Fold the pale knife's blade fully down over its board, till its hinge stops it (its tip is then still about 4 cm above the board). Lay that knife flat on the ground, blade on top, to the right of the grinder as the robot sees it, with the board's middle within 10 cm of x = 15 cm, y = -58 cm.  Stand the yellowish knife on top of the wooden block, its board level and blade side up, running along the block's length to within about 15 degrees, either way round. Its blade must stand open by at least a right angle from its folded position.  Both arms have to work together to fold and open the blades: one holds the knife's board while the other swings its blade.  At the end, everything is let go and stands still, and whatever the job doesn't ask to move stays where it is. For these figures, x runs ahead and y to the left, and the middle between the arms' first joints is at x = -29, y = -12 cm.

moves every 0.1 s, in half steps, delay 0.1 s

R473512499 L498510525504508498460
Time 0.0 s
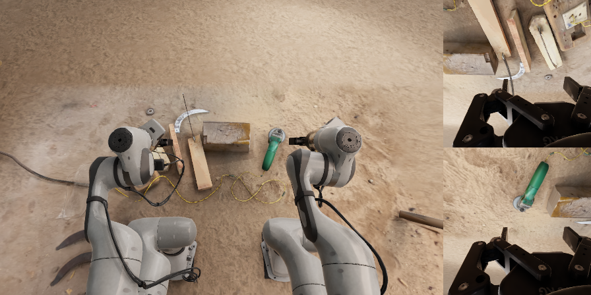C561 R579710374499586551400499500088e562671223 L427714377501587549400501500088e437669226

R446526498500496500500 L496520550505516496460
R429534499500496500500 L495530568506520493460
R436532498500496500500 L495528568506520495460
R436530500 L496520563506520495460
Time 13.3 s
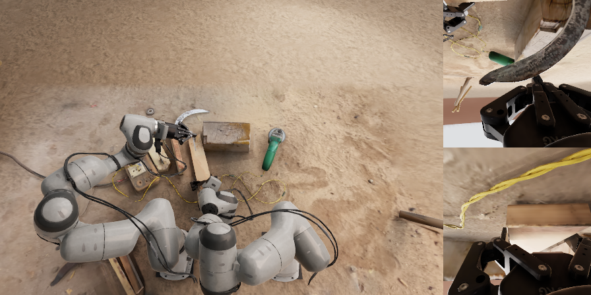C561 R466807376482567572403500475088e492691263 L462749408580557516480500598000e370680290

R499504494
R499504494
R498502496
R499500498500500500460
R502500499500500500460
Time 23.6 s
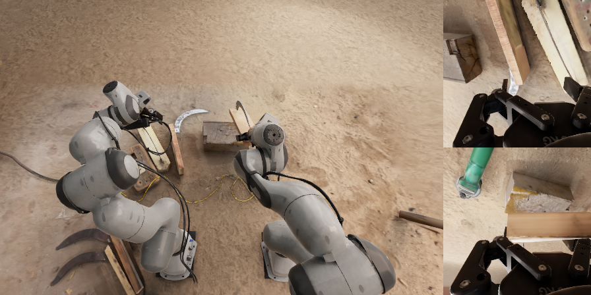C561 R528731397487583554403500477082e560649251 L405756429522597513403523498088e411651310

R549504502 L486504517491492500500
R541500504 L482506514491492500500
R554502502504500500490 L481504517490490502500
R575506501 L478502523490488502500
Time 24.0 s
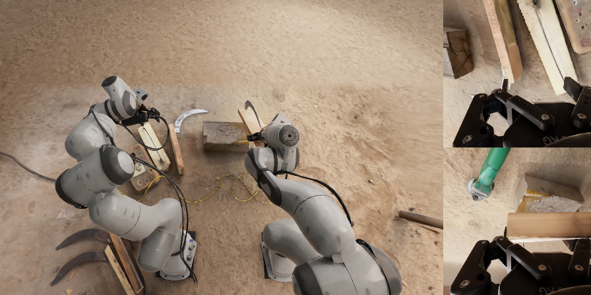C561 R540732397487583555403500477082e563650250 L400757432520598507403521490088e406654314

R551504501 L486502517494492501500
R542504501 L485504515492492501500
R553502500503500501490 L483502516490490502500
R576506499 L479502522488490503500
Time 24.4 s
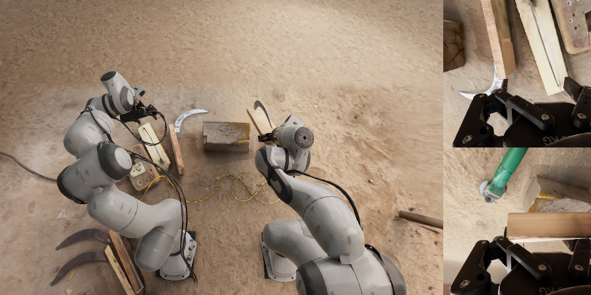C561 R552733397487582556403500477082e565651249 L396757436518598503403518482088e403658319

R552504499 L485504515492492501500
R543504498504500500490 L485504515492492501500
R551504497 L482502519492490501500
R572508494 L478502523489488500500
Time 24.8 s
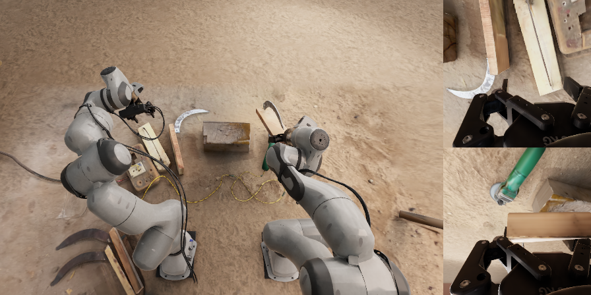C561 R565735396487581557402500478082e567651248 L391758439516599498404515475088e400662324

R549504498 L486504517491492500500
R542504496 L485504515492492501500
R553504496503500501490 L482502519490490502500
R573508491 L478502523488490503500
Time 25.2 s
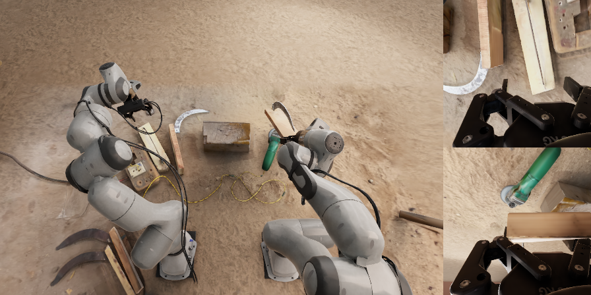C561 R577736395487581558402500478082e569651247 L386759442515599493406511467088e398668330

R550506495 L487504519491492500500
R542506496 L486508517494492501500
R553506496502500499490 L481510515492490501500
R574508493 L477518521488488503500
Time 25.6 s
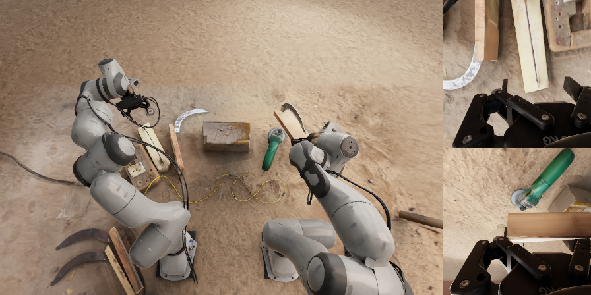C561 R589737393487580559402500479082e571652247 L382760445513598487409507460088e398675337

R549506496 L489514520491492500500
R543506498 L492516517494494501500
R551506497503500501490 L485520511494494501500
R572508494 L484530514492492501500
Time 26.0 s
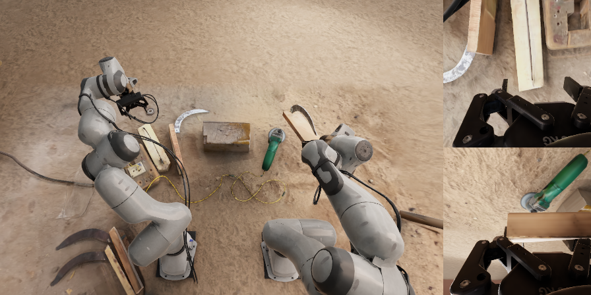C561 R601739391488580559402500479082e573651248 L378763448513598482411503454088e398683344

R547506497 L493526514496494500500
R539506500 L497526512497496499500
R550506499503498501490 L494532507496496500500
R571510492 L491546509496496500500
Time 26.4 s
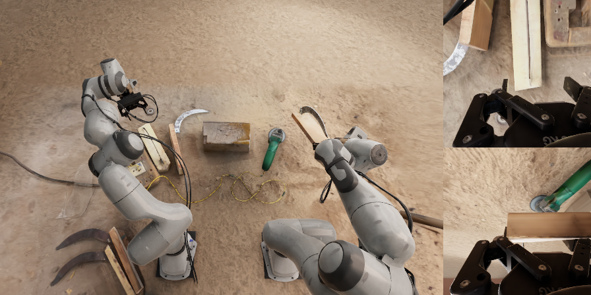C561 R613740390488579560402500480082e576651250 L375769450512597479413501451088e398690349

R547506497 L498538510e496538515
R532522503 L501530506
R532540503502500499490 L503532501
R550556499 L506550499
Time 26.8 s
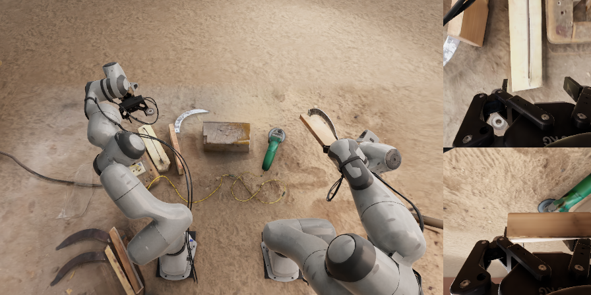C561 R624744388487578561402500479082e580651253 L374777451512597478414499450088e398696352

R529532502 L508536503
R506534508 L503524503
R497544508 L503520501
R500558504 L504528500
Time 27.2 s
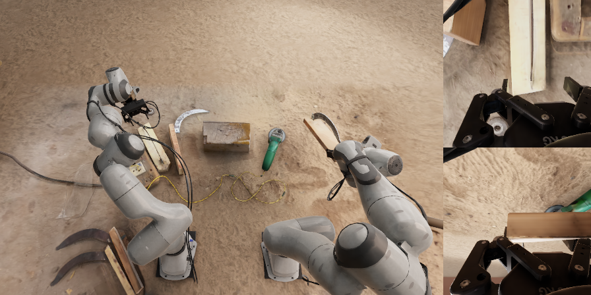C561 R630753387487578561402500480082e586650258 L374783451512597478414499450088e397698352

R501544506 L505526502
R498526510 L503516503
R498522505 L503512501
R497520503 L505516502
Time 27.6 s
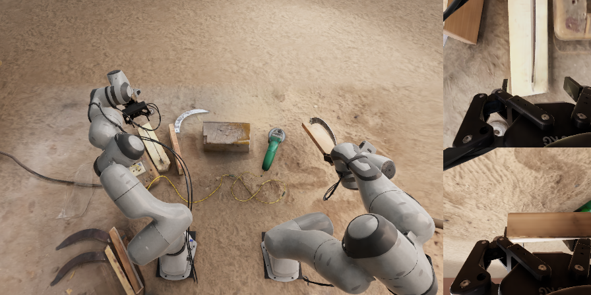C561 R630762387487578561402500480082e592651262 L374788451512597478414499450088e396699352

R497516503 L505516502
R498514505 L505512502
R496514506 L503510501
R496514506 L503510501
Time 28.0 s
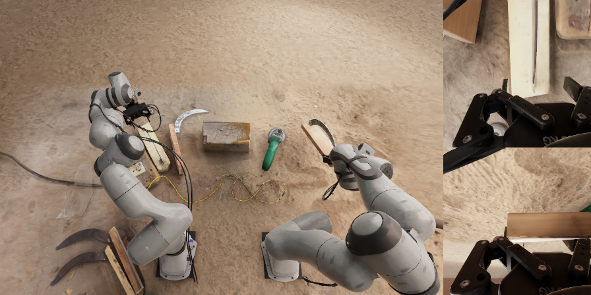C561 R630765387487578561402500480082e595652263 L374790451512597478414499450088e396700352

R496514506 L505512502
R497508503 L505510502
R497502503 L505504502
R497498503 L505502502
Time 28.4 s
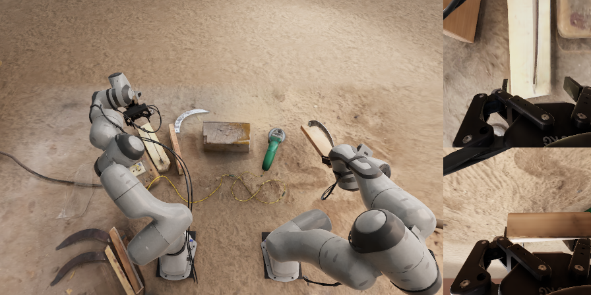C561 R630767387487578561402500480082e597652265 L374792451512597478414500450088e396701352

R497498503 L505502502
R497498503 L505502502
R497498503 L505502502
L504502500
hold
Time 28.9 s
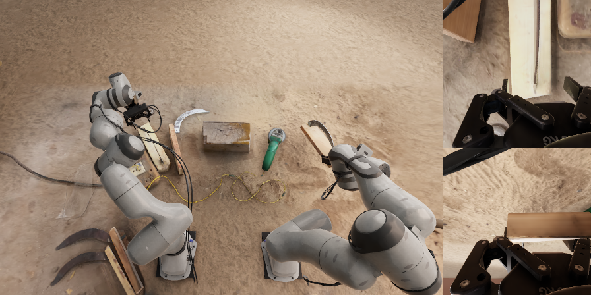C561 R630767387487578562402500480082e597652265 L374792451512597478414500450088e396701352

hold
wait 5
R500524500 L500518496504498494500
R500546500 L500536491507498486500
R501568493505500502490 L498550486510500483500
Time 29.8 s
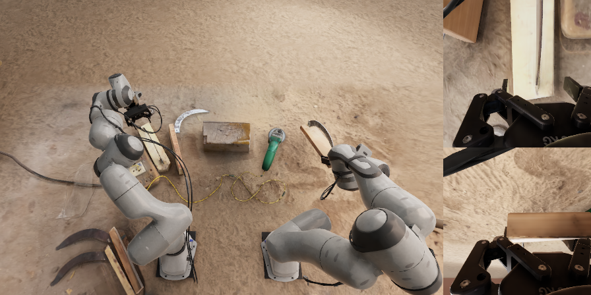C561 R630770387488578561402500480082e599653265 L375794451516597480414503449088e394701351

R503568488508500503490 L498550486510500483500
R503542488508500503490 L504526494507500490500
R504540485507500501490 L505518496
R503546483511500500490 L505518498
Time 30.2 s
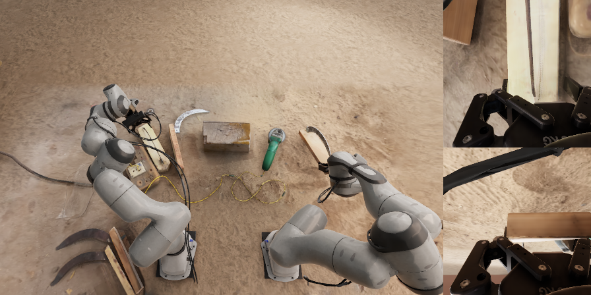C561 R631781385487575564402500480082e612662264 L375802449525596485415514449088e388702347

R501552482510500502490 L505520496
R502552484512498503490 L503514501
R506552489512498501490 L507502506
R500546491509500500490 L507500506
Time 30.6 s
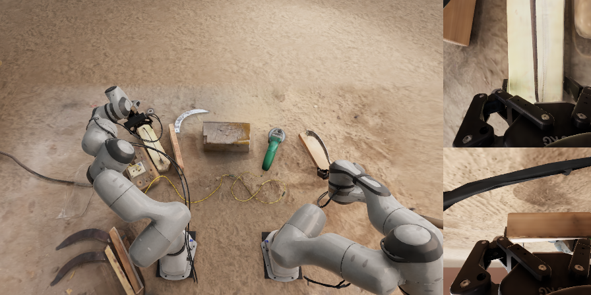C561 R631792381486571569402500480082e622674258 L376805448525596485415515449088e388702347

R498546495510500502490 L502504504496500506500
R499548494507498501490 L501510502493500510500
R499556494508498503490 L500514500491502515500
R498554495510500502490 L497516499491500515500
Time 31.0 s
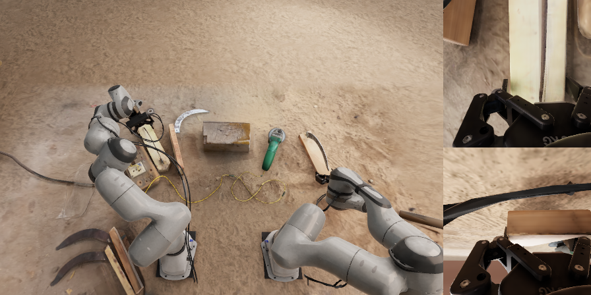C561 R632802379485566574402500480082e629687253 L377806449521596482415509449088e390703349

R497526499 L497518497494500511500
R498504501 L496518495495500509500
R498494501499498498514 L495510498496500506500
R496496500498498501507 L496504502
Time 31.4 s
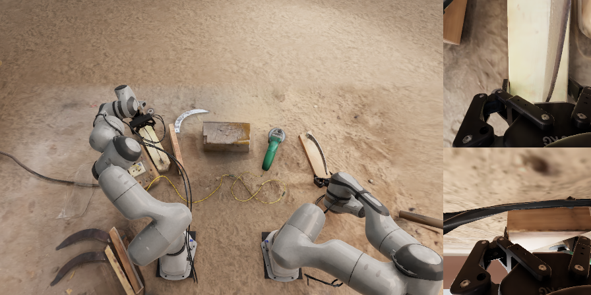C561 R632807379485563576402501480082e632697250 L377809448514597478414501448088e392703351

R496498500499500503507
R495500498
R497502497
R497502497
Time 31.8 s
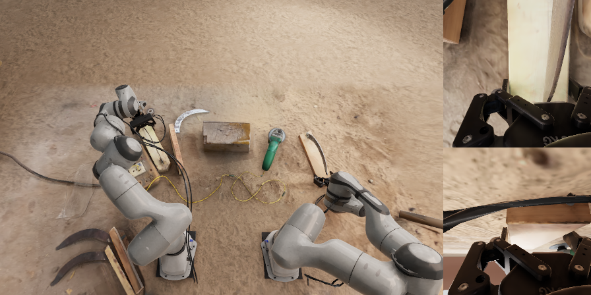C561 R632806379485563576402500481088e632696250 L377809448513597478414500448088e393704351

hold
hold
hold
hold
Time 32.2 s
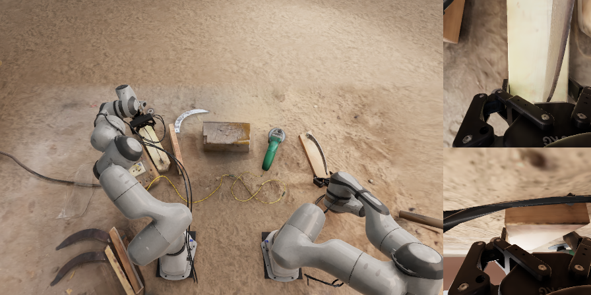C561 R632806379485564576402500480088e632695250 L377809448513597478414500449088e393704352

hold
R502478490 L502500499500500500460
R504454480 L500500500500500500460
R504430474 L500500500500500500460
R501426478 L500500500500500500460
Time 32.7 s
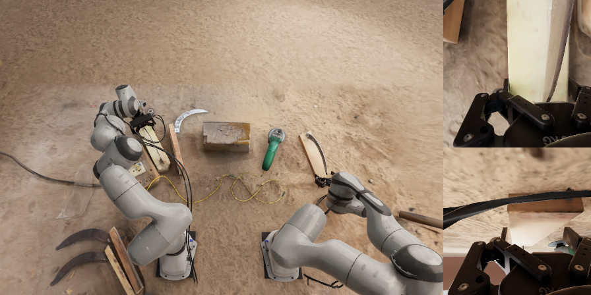C561 R632801377485564576402500480088e628690248 L377809448513597478414500449085e393704352

R500448489 L500500500500500500460
R500434500 L501474497509500505490
R499412507 L502446495518500512490
R493392514495502498500 L505410487530500517490
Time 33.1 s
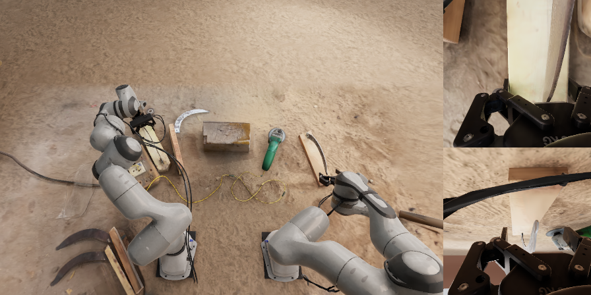C561 R633787375485563576402500480088e617679244 L377807448511598481414500449086e393700349

R488398516488506499500 L508396479535500519490e484366402
R482400534484510498500 L515400469535500519490e500376397
R482402539481510497500 L517406464535500519490
R482408534481510497500 L521410460533500520490
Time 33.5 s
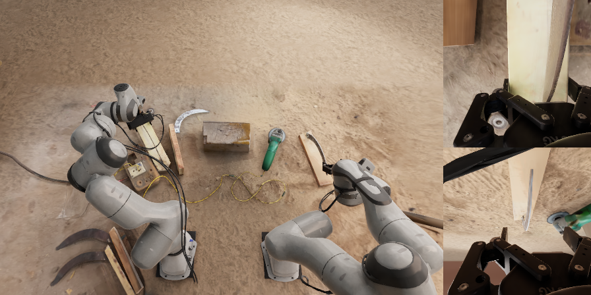C561 R630766381489570571401500485088e600661248 L378786446497600505414500449086e393675332

R486410533484510498500 L526410455533500520490
R492432521488508499500 L525424454530500517490
R495456513491506500500e446478517 L522438455526498515490
R498472510496504500500 L521450460521500513490
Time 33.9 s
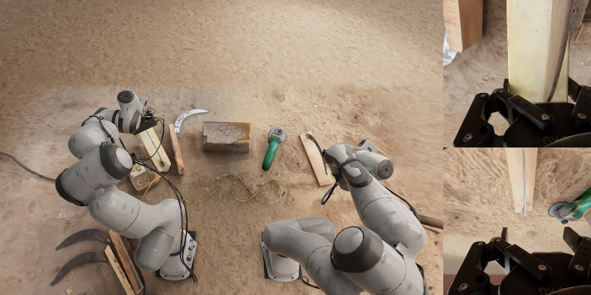C561 R627751387494577563400500491088e583650256 L382768438484595528414500449086e406655316

R499480507 L524454456521500513490
R500490504 L526452451521498513490
L528458455518498512490
R503496501 L520474467512500508490
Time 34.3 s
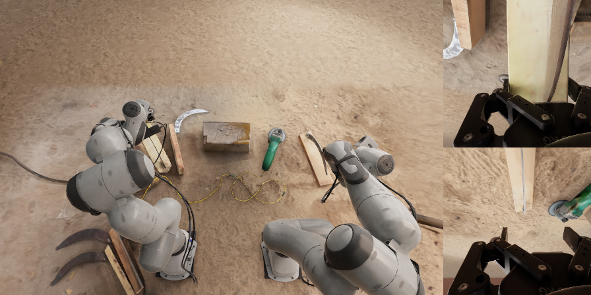C561 R627749387495578562400499492088e580649257 L387757431475587542414500449086e425646307

R503494501 L510492483
R503494501 L511488471507500501490
R501496502 L523474453511498506490
L538460437516498511490
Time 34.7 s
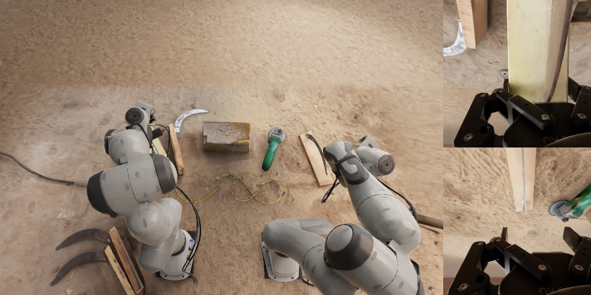C561 R627748387495578562400500492088e580649257 L389753426472583548414501449086e440644303

L529474452510498509490
L520488456
L523490448498500496490
L539480430
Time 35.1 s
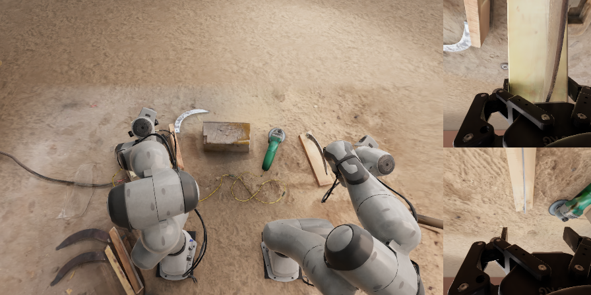C561 R627748387495578562400500492088e580649257 L395746418468578553414500449086e455644293

L532488444e551512433
L523500454483498490490e538512457
L522504455469498481490
L524504452459498477490
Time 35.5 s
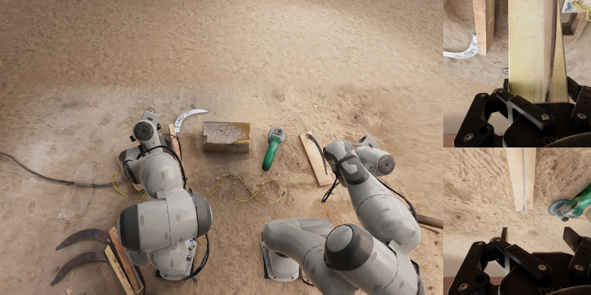C561 R627748387495578562400500492088e580649257 L401742408472583548414500449086e462646281

L523504459464500479490
L511506475464500479490
L506506480463498477490e485492544
L499476494464500479490e479492555
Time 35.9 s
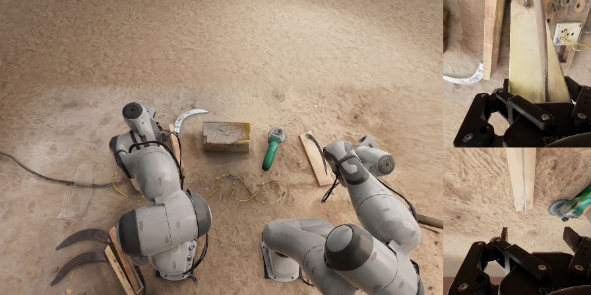C561 R627748387495578562400500492088e579649257 L405743401486596524414500449086e461646280

Re493496508 L494446507468500482490
Re493496508 L492446512483500490490
L489446516489498494490
L491450515489498496490
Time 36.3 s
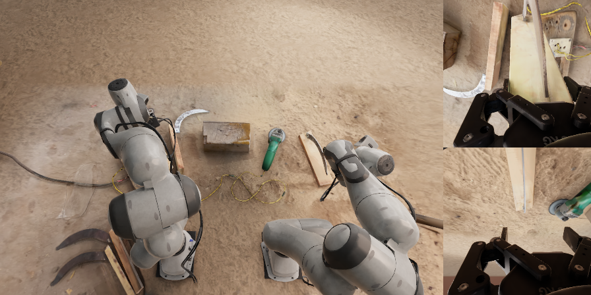C561 R627748388495578563400500492088e579649257 L404735402497600506414500449086e454644290

L487426521485498491490
L485442520490498493490
L487452515491500495490
L492456512490500498490
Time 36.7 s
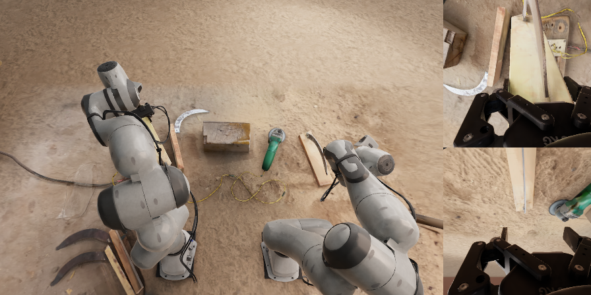C561 R627748387495578562400500492088e579648257 L402724405501600499414501449086e447643296

L492442517489498496490
L489452514491498495490
L493468510494500496490
L498472505495500498490
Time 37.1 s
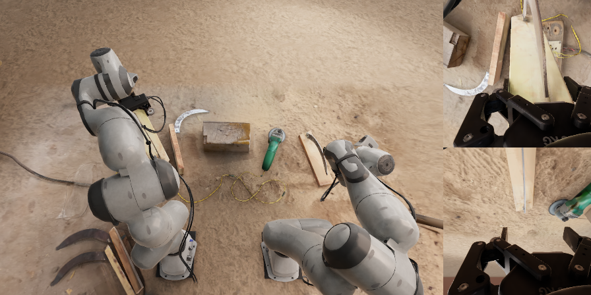C561 R627748388495578563400500492088e579648257 L400716408504600493414500449086e440643300

L498474505
L497478503497498497490
L495482504
L497482503495500498490
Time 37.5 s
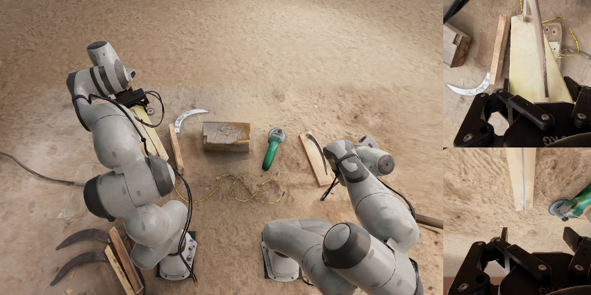C561 R627748388495578563400500492088e579648257 L399712409506599491414500449086e437644303

L497480503
L500480504
L499486503
L499494498
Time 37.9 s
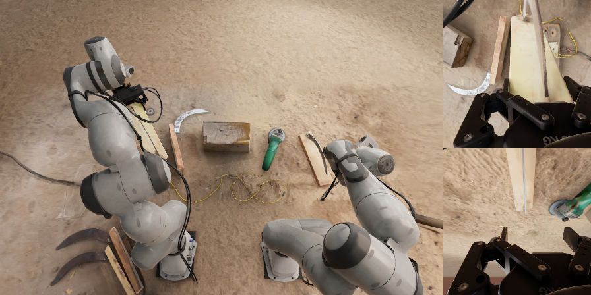C561 R627748388495578563400500492088e579648257 L399709410506599489414500449086e434644304

L501496497
L501496497
L501496497
L501496497
L500496500
L500496500
hold
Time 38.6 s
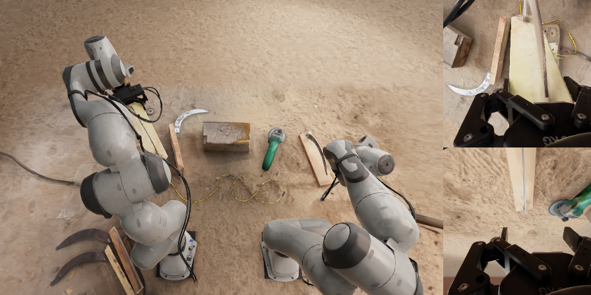C561 R627748388495578562400500492088e578648257 L399709410506599489414500449086e434644304

hold
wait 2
L523512507495492494490
L543522513492484488490
L564532520492480482490
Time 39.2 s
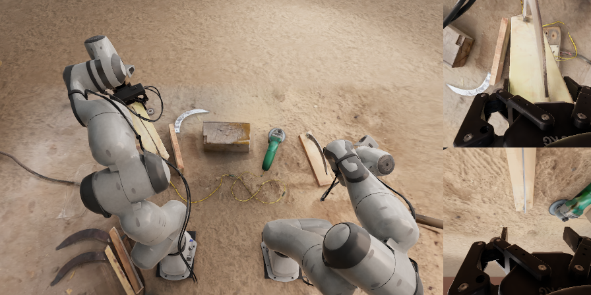C561 R627748388495578562400500492088e578648257 L402710410509599487416501445086e433645305

L562530521493478484490
L552524514492482486490
R479498507500500500460 L555526515492484486490
R458496514500500500460 L558526518493480484490
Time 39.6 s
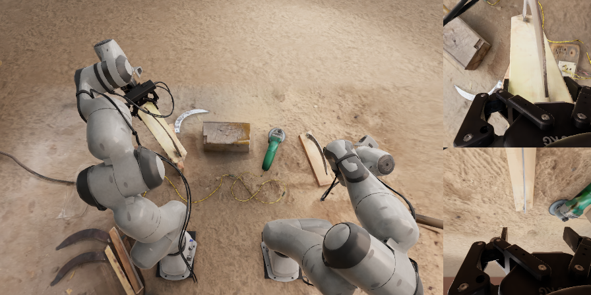C561 R627748388495578562400500492087e578648257 L413717414522596483425505434086e429646310

R453496517500500500460 L558524518493482485490
R450494516499500498460 L554526518494482487490
R443494519500498500460 L553526516493482485490
R430492525502498499460 L558528516493480484490
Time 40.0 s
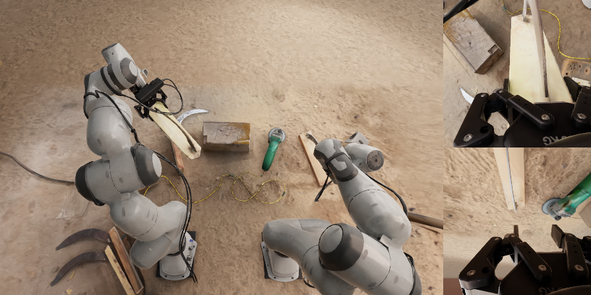C561 R617748391494579562400500491051e576648258 L424722417533592482435508424086e426647313

R460496514502500499460 L534518511496488491490
R458494514502500499464 L536516512496488491490
R448492517501500502473 L545518513492484488490
R426492526501500502483 L562528516493482484490
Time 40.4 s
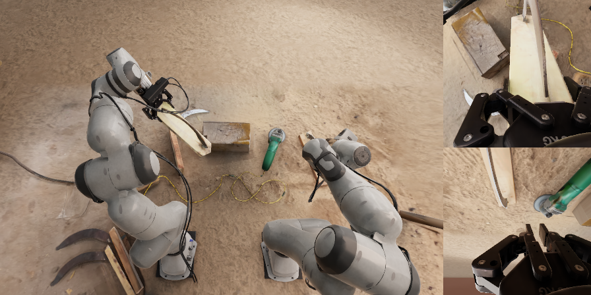C561 R606747395493578562401500489013e575647259 L432726420542589482444509417086e424648315

R457494517502500499493 L539522513496488491490e483506506
R461496515 L535516510496488491490e483504501
R448496517 L542516512494484487490
R426494525500498500500 L561530519493480484490
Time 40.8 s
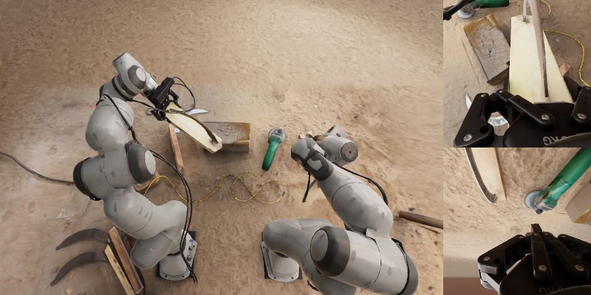C561 R595746398493578562401500489000e573647260 L441730422551584482454509412086e422650316

R457498517 L542522512496486491490
R463498515 L537516510496488491490
R446496517503498501500 L543516513494484487490
R422498522 L561528519492480482490
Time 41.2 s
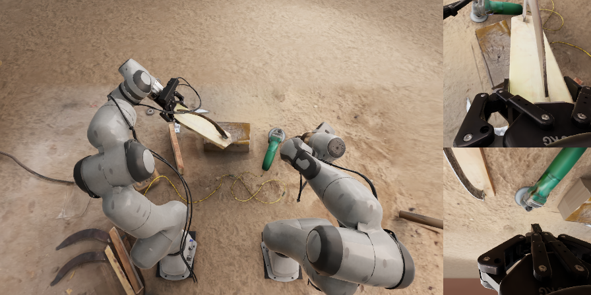C561 R584745402492579561401500487000e571646262 L450734425558580485464509407086e420651318

R456500515 L541522512495486489490
R461502511504500498500 L535516510496488491490
R447500515504498500500 L542516512494484487490
R422502517 L563528518493480484490e481510511
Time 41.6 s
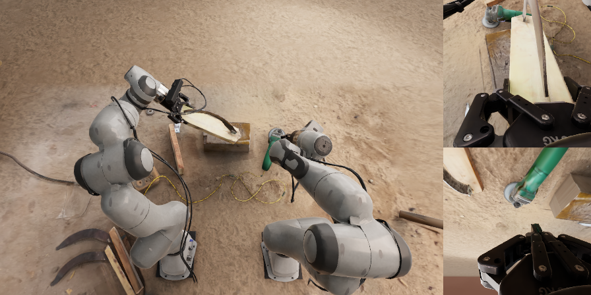C561 R573746404491578562401500486000e570645265 L458739427566574488474507404086e419652320

R456502513503500501500 L541522512495486489490e482510508
R461500511504498500500 L534518511496486491490
R448502510505496502500 L540520511492484488490
R423508515505496502500 L562534516493480484490
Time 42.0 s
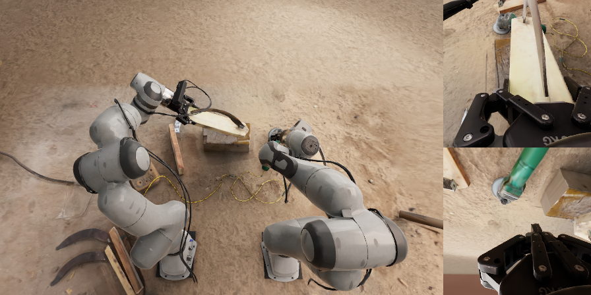C561 R562747407490577564401500484000e569644269 L466743430573568492486504401086e416654322

R455506511 L542524512495488489490
R458504510504498500500 L522528510497490493490
R445504509505496502500 L520536506496492491490
R423510510505496502500 L533558509496488486490
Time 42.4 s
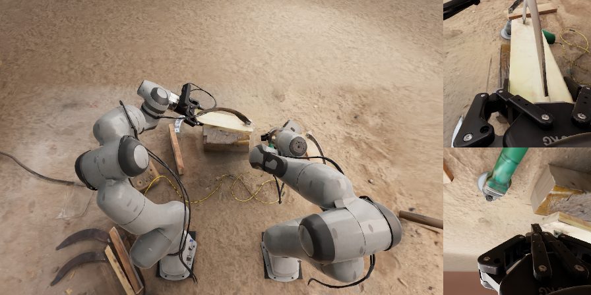C561 R551748409488575565402500481000e568643275 L474749432578563496494501400085e414656325

R456508509 L523542507498492490490
R458504510504498500500 L508534503500496496490e475520513
R447504508507496501500 L502534499498498496490e472524515
R423512510507496501500 L506556499497498493490
